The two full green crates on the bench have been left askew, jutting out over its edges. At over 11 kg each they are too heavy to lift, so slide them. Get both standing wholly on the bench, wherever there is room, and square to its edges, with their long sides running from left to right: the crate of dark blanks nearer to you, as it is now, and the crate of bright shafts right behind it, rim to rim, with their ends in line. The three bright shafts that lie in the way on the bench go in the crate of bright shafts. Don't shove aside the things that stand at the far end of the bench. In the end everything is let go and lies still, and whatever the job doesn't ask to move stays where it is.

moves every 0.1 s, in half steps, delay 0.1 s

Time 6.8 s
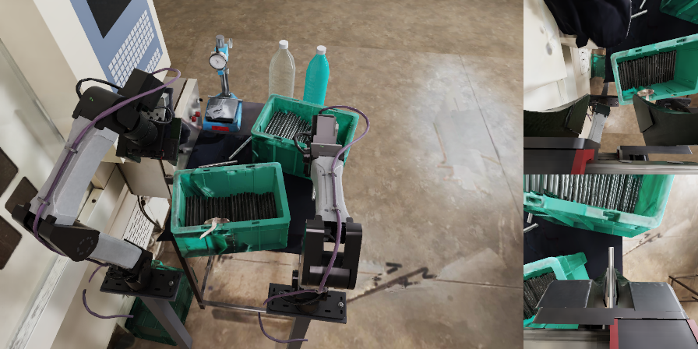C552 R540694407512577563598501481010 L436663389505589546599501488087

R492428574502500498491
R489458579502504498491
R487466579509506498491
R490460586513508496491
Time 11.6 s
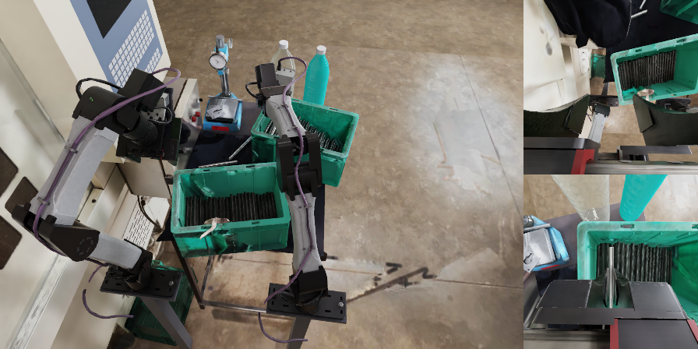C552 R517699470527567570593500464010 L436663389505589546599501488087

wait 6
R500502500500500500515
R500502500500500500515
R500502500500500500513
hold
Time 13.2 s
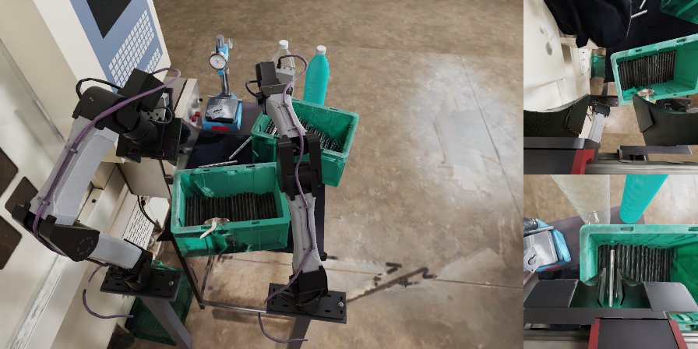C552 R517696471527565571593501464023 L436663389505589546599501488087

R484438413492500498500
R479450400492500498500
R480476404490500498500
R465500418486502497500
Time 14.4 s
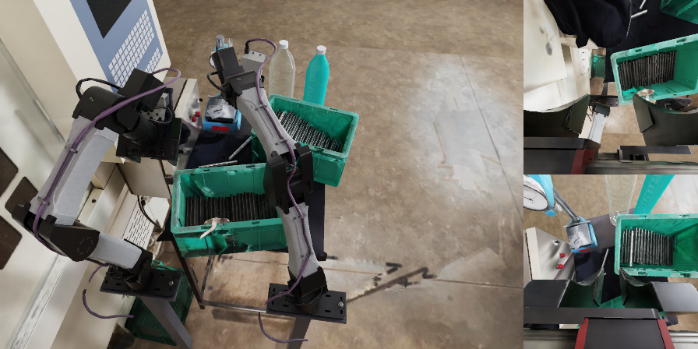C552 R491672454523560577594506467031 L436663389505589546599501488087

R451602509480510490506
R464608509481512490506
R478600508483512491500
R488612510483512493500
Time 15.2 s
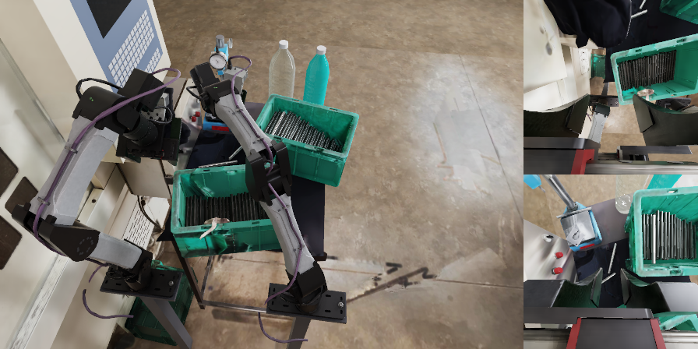C552 R480690458529564571592503460037 L436663389505589546599501488087

R500612512491510494500
R501622515491510494500
R503630515491512494500
R504618511491510494500
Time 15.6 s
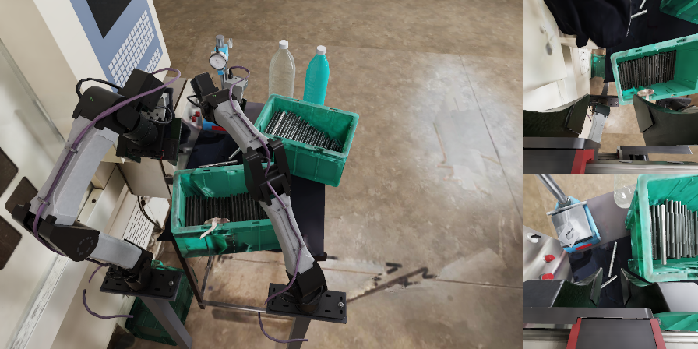C552 R480699460531564570590503457037 L436663389505589546599501488087

R504622509489510494500
R505616505489508494500
R507612505491508494500
R508606502489508492500
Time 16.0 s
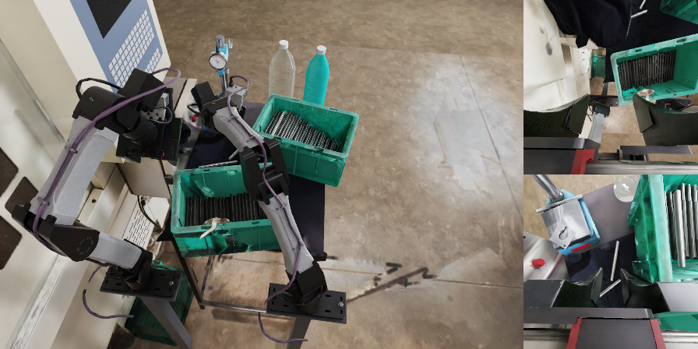C552 R479708462533564569589504454037 L436663389505589546599501488087

R508602500489506492500
R509596498489506492500
R509592494487504491500
R510590492487504491500
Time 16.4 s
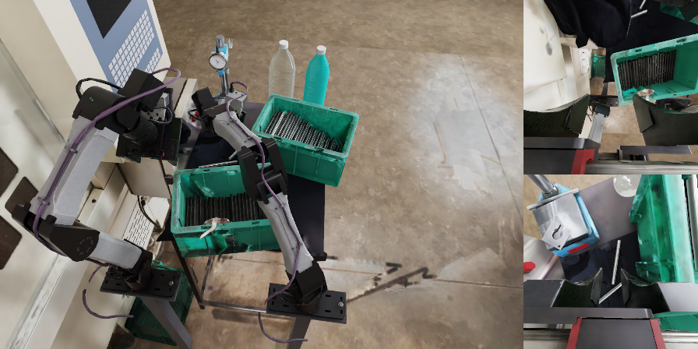C552 R479714464534563569588504453037 L436663389505589546599501488087

R512592490485504491500
R512592488485504491500
R512592488485504491500
R512590488485504491500
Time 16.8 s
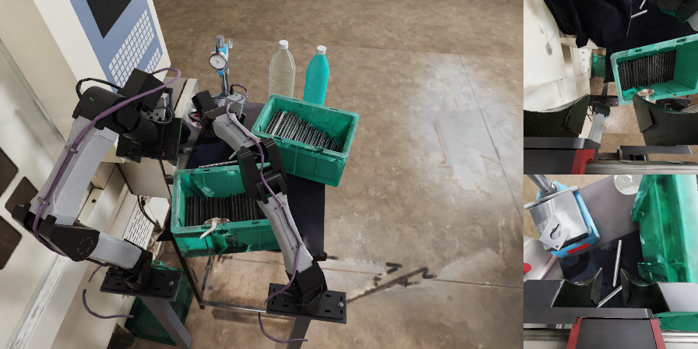C552 R478716464534563570588505452037 L436663389505589546599501488087

R512584488485504491500
R513580486485504491500
R515576487485504491500
R515574485486504489500
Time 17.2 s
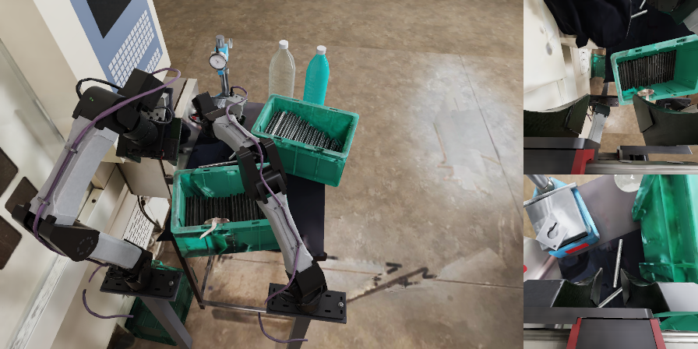C552 R478718464534563570588505452037 L436663389505589546599501488087

R515574485486504489500
R515576485486504489500
R513568484485502491500
R509544487489502494500
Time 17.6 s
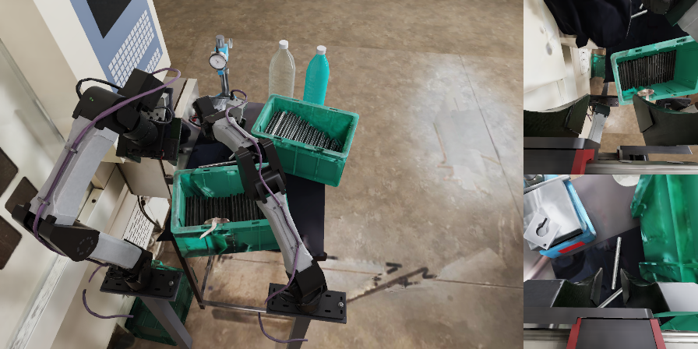C552 R479724464537564567587502451037 L436663389505589546599501488087

R505512495
R502494498
R502490498
R502490498
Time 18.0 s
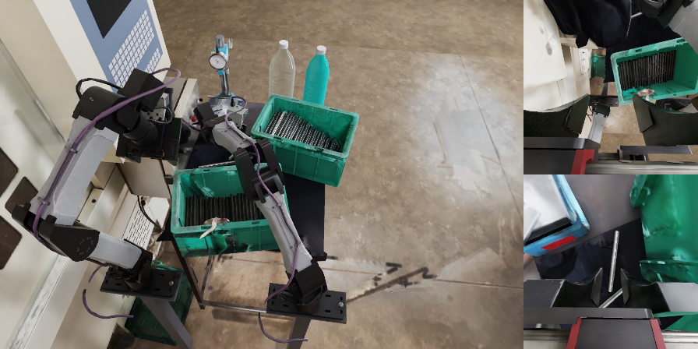C552 R480729462538566565587498450037 L436663389505589546599501488087

R502488500
R500488502
R499488504
R499490504
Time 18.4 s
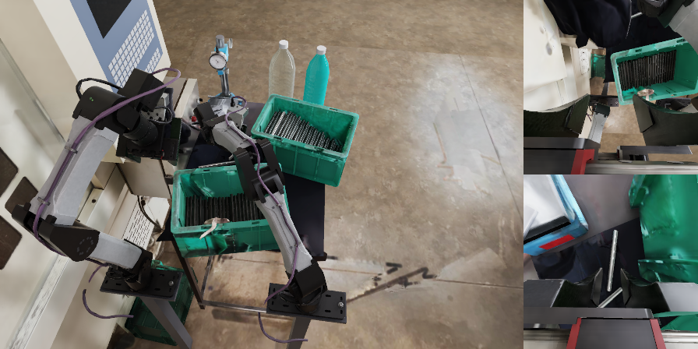C552 R480728462539566564587497450037 L436663389505589546599501488087

R500494502
R500496502
R500496502
R500496502
hold
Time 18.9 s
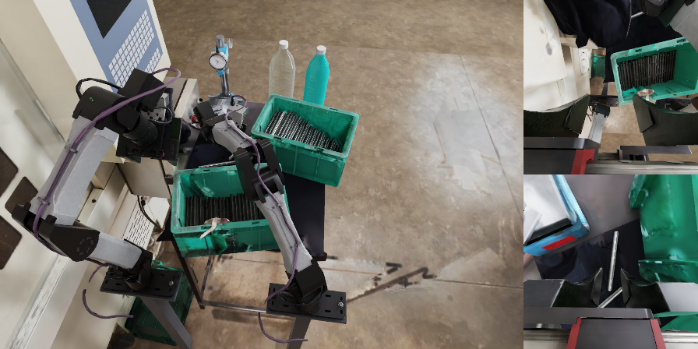C552 R480728462538566564587498450037 L436663389505589546599501488087

hold
R502510502
R505524505
R505538505
R505554505
R506560501
R504560501
R504550501
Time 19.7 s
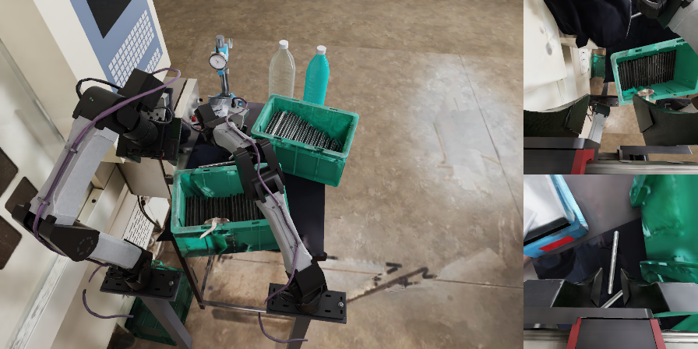C552 R480730463538566565587499450037 L436663389505589546599501488087

R504544501
R504540499
R504538499
R505538497
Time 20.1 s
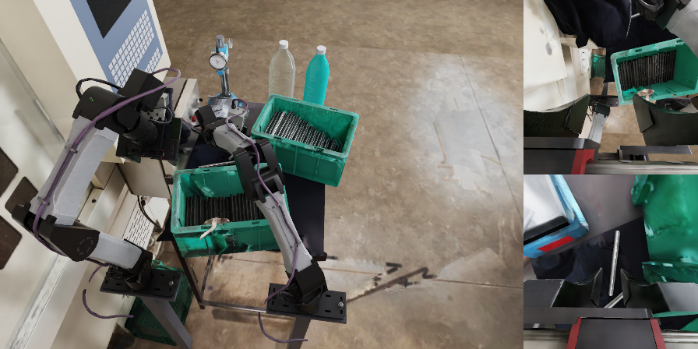C552 R480731463538565566587500450037 L436663389505589546599501488087

R505540495
R505536495496500497463
R505528495496500499463
R502528492494500499482
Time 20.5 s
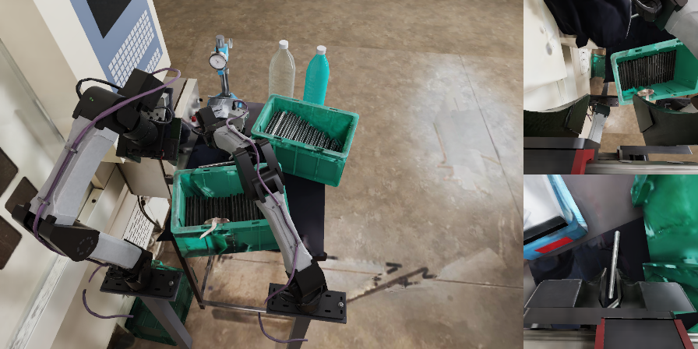C552 R481732464539564566586500449015 L436663389505589546599501488087

R500528490492498500491
R500528490492498500491
R500528490492498498491
R500510490492498500491
R500492490492498500491
R500454488492496500491
R498418487492494500491
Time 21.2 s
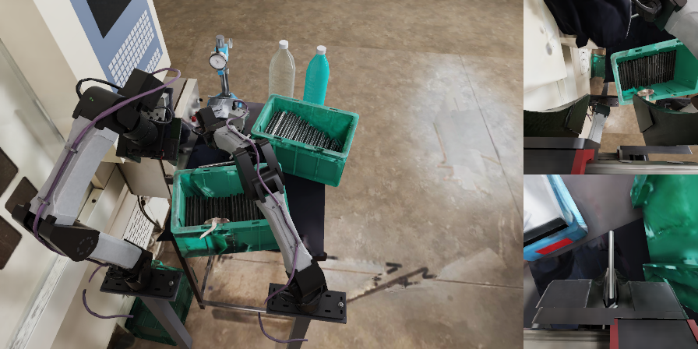C552 R481732464539564566586500449010 L436663389505589546599501488087

R498376487496488501491
R496338491500484502491
R497352493504486503491
R494358499509490504491
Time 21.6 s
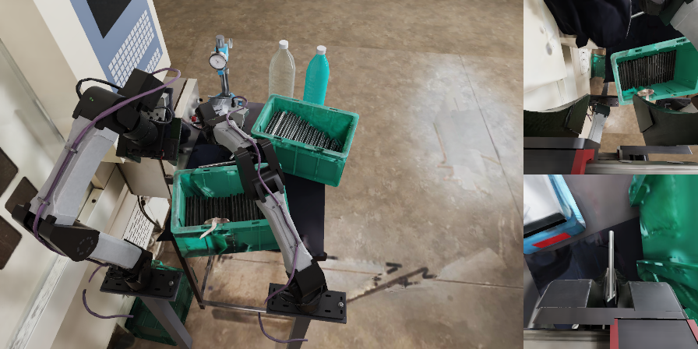C552 R481728461538568562588494453010 L436663389505589546599501488087

R499334496513488507491
R498348498513490507491
R496356501515492507491
R498324500517490509491
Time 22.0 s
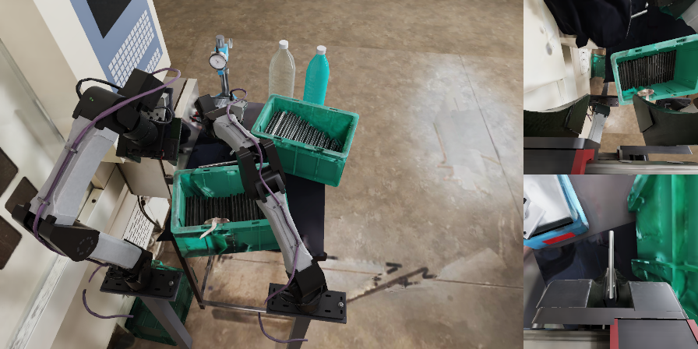C552 R481722461536570562590492456010 L436663389505589546599501488087

R498340498517492507491
R500356498517492507491
R516344491515490507491
R516358491513492507491
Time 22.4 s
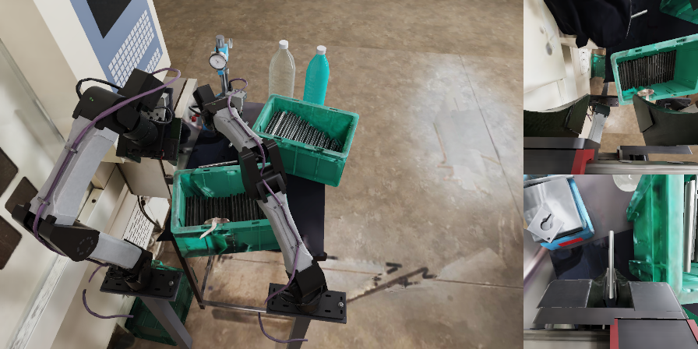C552 R481713461534569564591493459010 L436663389505589546599501488087

R529322489515490507491
R520332492517490509491
R512348490517492509491
R536344484517492507491
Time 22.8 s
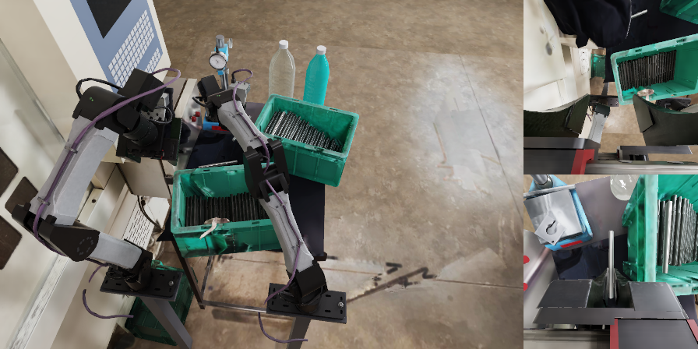C552 R484705462532570564592493461010 L436663389505589546599501488087

R563334482515490507491
R556344482515492507491
R542360484517494507491
R538376481515494505491
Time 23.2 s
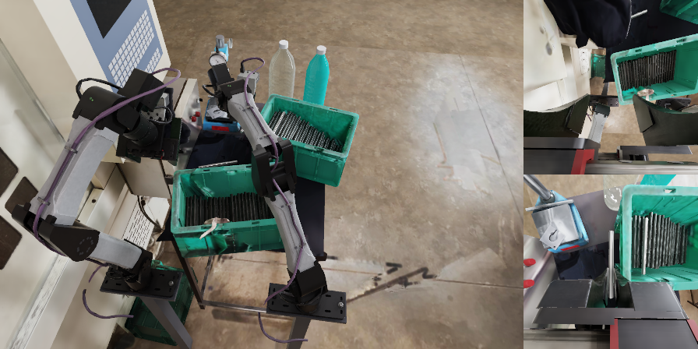C552 R492695462531570565592494462010 L436663389505589546599501488087

R549382481513492507491
R561376477513492507491
R585378482515494505491
R594388486517494505491
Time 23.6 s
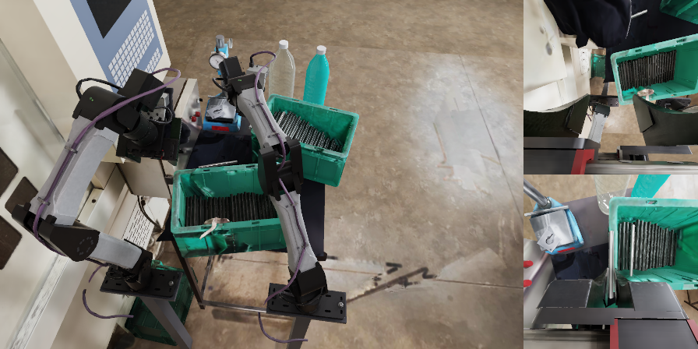C552 R500691461530571564593494463010 L436663389505589546599501488087

R583402492517492505491
R560430507521490506491
R539454520525490507491
R526470523525490507491
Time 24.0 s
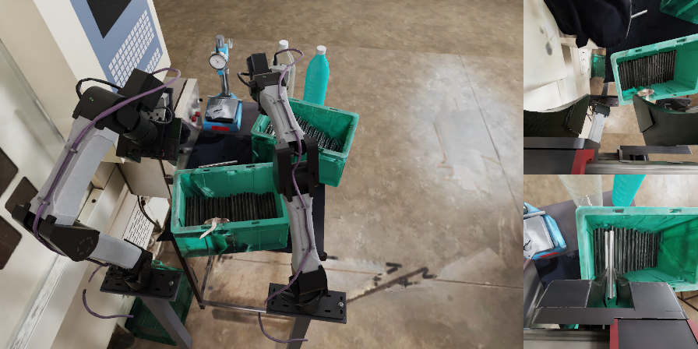C552 R516692459532573560592492461010 L436663389505589546599501488087

R511466529529490508491
R502452531533492508491
R496438530535492507491
R493440523529492508491
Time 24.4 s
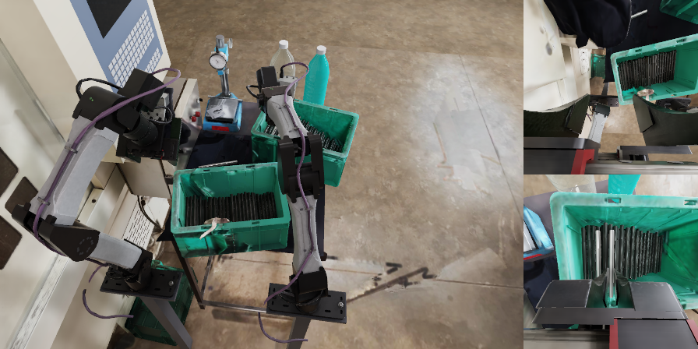C552 R520702461531573560592492462010 L436663389505589546599501488087

R492444521525492507491
R491446517523492507491
R488450510519492506491
R486456510517494505491
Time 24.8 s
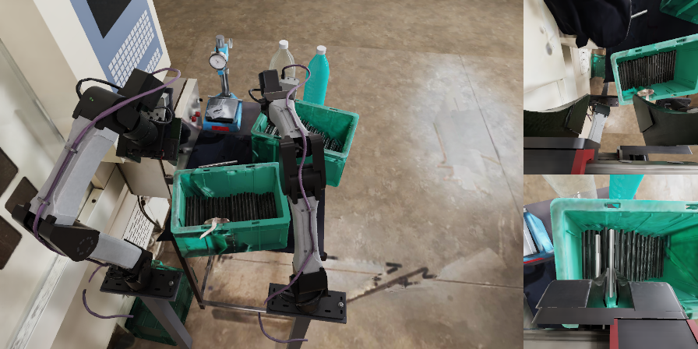C552 R521703462530571564593494463010 L436663389505589546599501488087

R486462510515494507491
R488468508515494507491
R488474508515494507491
R486474508513494507491
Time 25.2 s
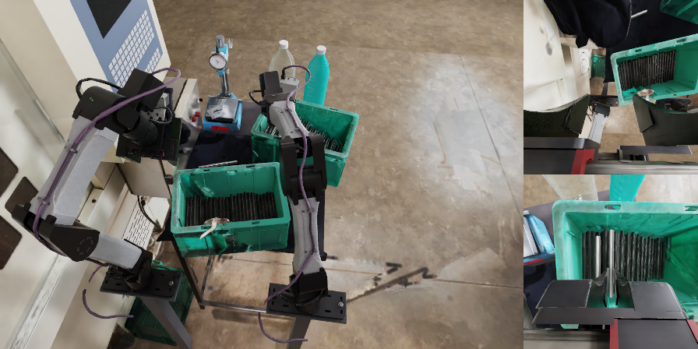C552 R521703463530569566593495463010 L436663389505589546599501488087

R487474506511494506491
R485474505509494506491
R485474503507494505491
R485474503507494505491
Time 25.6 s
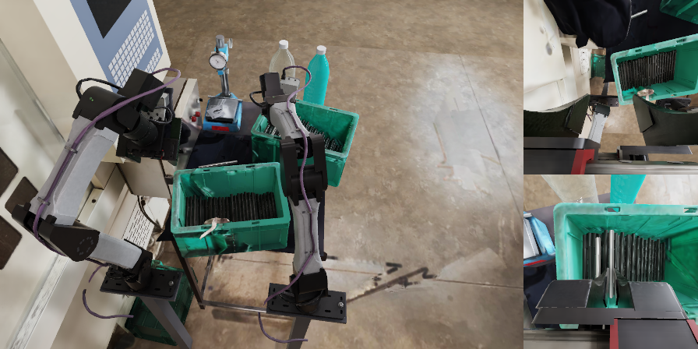C552 R521703463530568567593496463010 L436663389505589546599501488087

R485474503507494505491
R485474503507496505491
R487474504507496505491
R487474502507496505491
R489476502507496505491
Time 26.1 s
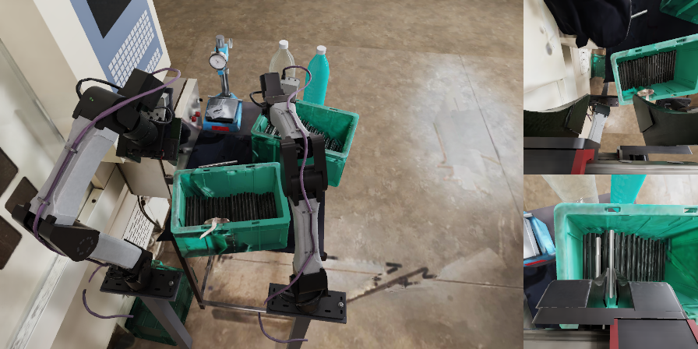C552 R521703463529568568593496463010 L436663389505589546599501488087

R493476503506498503491
R497476504
R502476502
R506478503504504499491
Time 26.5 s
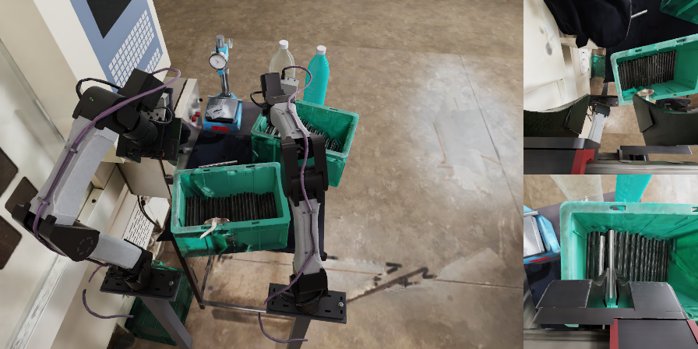C552 R520703463526568568594499466010 L436663389505589546599501488087

R506478503504504499491
R506478503504504499491
R506478503504504499491
R506480501
R506488499
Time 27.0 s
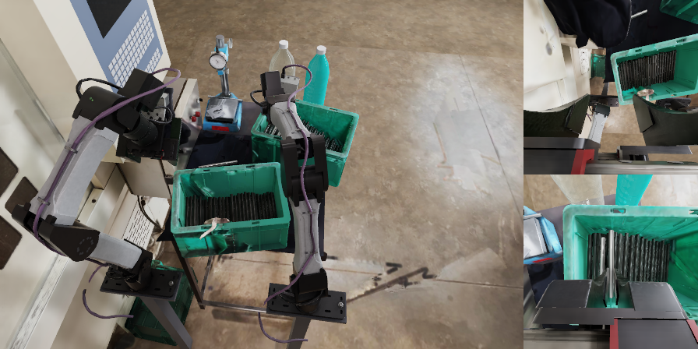C552 R520701464525567569594500466010 L436663389505589546599501488087

R506498499
R506504499
R504506499
R502506500
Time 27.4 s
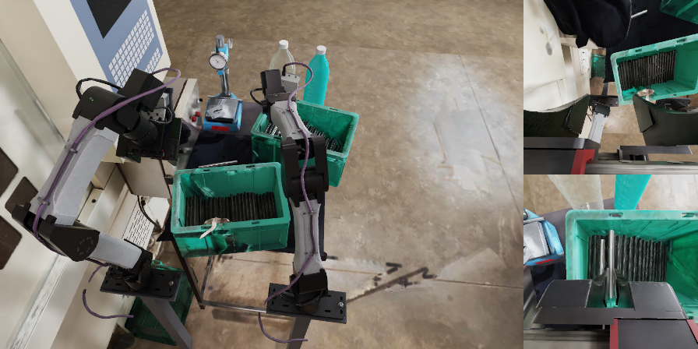C552 R520700464526567570594500465010 L436663389505589546599501488087

R500506500
R500506500
R500506502
R500506502500498500515
R500506502500498500515
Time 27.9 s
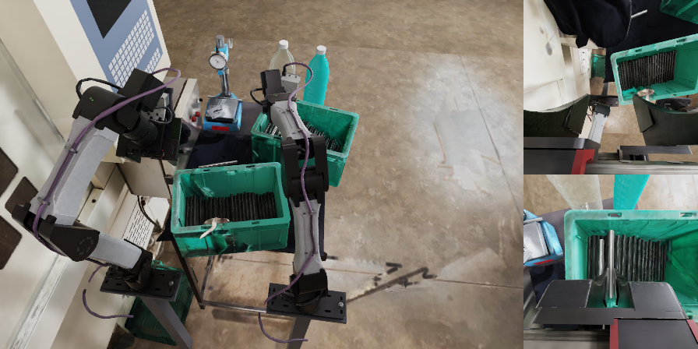C552 R520700464527567570593500464010 L436663389505589546599501488087

R498506502500498500513
R498506502
R498506502
R498506502
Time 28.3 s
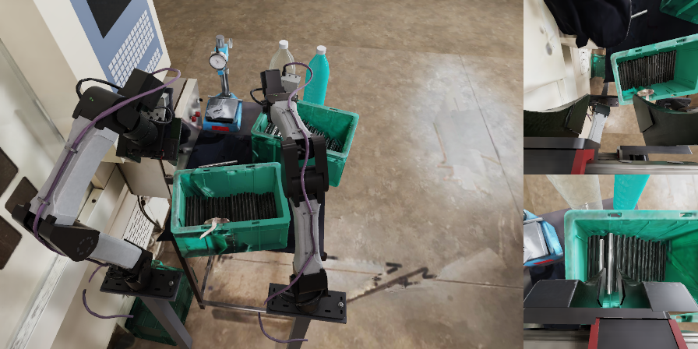C552 R520700464527566570593500464023 L436663389505589546599501488087

R496486499
R494466497
R465438483496484497500
R437418467494472497500
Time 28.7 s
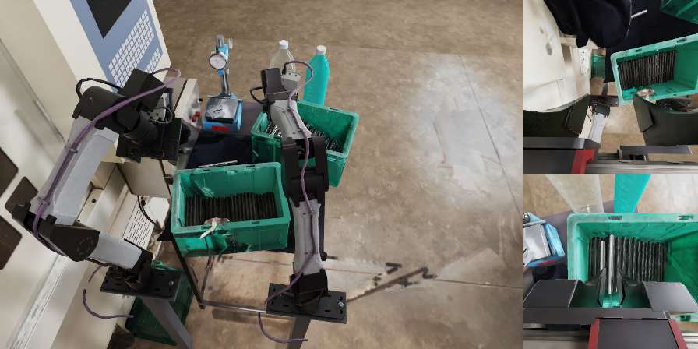C552 R520697464527565571593501464023 L436663389505589546599501488087

R417432453489464496500
R411446444487460495500
R417456443485460495500
R448478455487470495500
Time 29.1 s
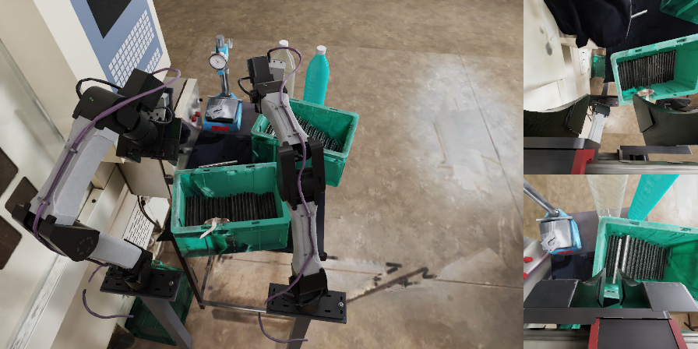C552 R508685461517564575598500478023 L436663389505589546599501488087

R442488460487468495500
R432494460487464495500
R424492463489462496500
R411502466489458496508
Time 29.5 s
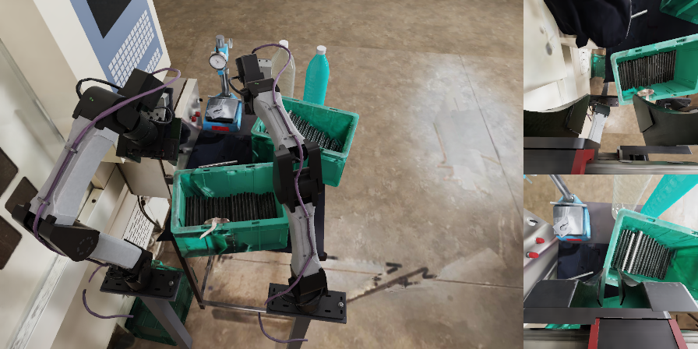C552 R499683457508567574600497492023 L436663389505589546599501488087

R408516470489458496508
R411530475487458495505
R414550481487456495500
R415566488485452493500
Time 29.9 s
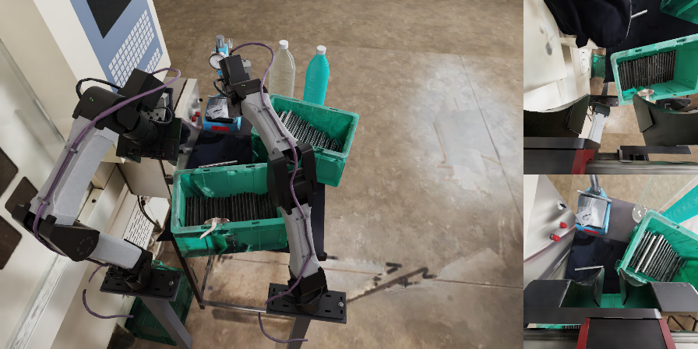C552 R485681454494567574599496511030 L436663389505589546599501488087

R430576495485458493500
R433592497485454493506
R435600498485448493506
R438608494485442493505
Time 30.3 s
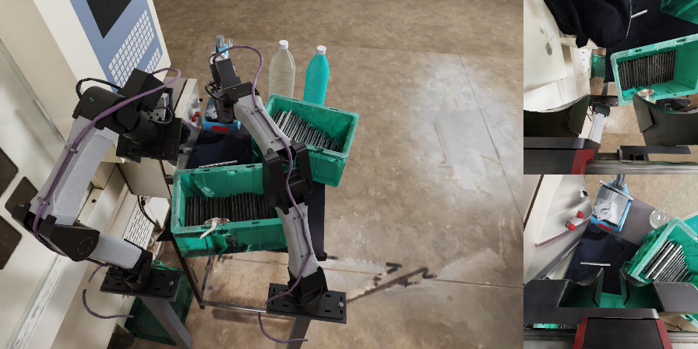C552 R476685452482569570596495529034 L436663389505589546599501488087

R440614493483438493500
R445616489483436493500
R451614489483434493500
R458612486485434493500
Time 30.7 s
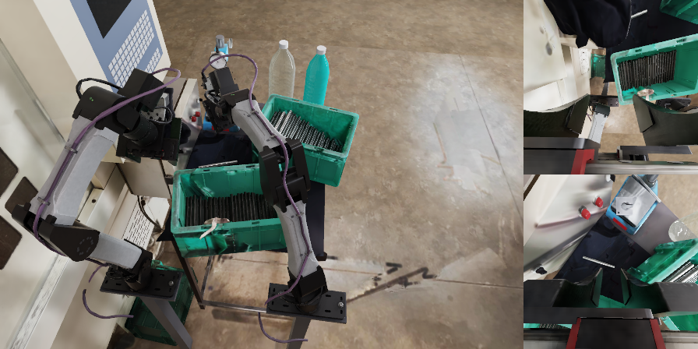C552 R469695452468573561585494553037 L436663389505589546599501488087

R463612483485432495500
R473614481483434495500
R479614482483434495500
R483614481483436495500
